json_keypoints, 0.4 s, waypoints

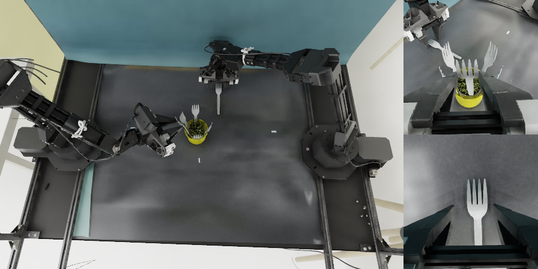R 267 -57 23, 1 1 -100, -3 -100 -1, 44. L 20 77 193, 54 -75 -39, -80 -60 4, 24. Camera -307 -13 951, 36 1 -93, 3 -100 0
{"right": {"points": [266.6, -58.0, 142.8, 268.2, -24.4, 23.3, 266.4, -88.6, 22.4]}, "left": {"points": [-44.6, 166.8, 239.0, 2.7, 64.0, 193.5, 37.9, 90.2, 191.9]}}

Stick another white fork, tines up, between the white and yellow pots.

{"right": {"points": [265.1, -61.0, 132.2, 265.2, -28.4, 12.2, 263.8, -93.7, 12.3]}, "left": {"points": [-44.2, 166.1, 228.6, 13.3, 70.9, 182.3, 29.2, 83.0, 181.6]}}
